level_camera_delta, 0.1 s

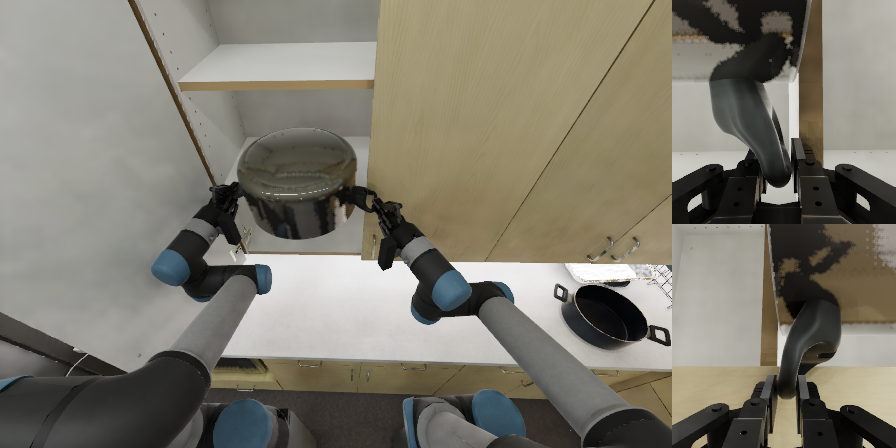R 101 497 523, -42 0 91, 0 -100 0, 13. L -302 495 602, 26 0 96, -1 100 0, 15. Camera 1161, -2 73 68, 100 2 0

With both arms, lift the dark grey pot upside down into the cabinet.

R500504500500500500487 L500505500500500500485
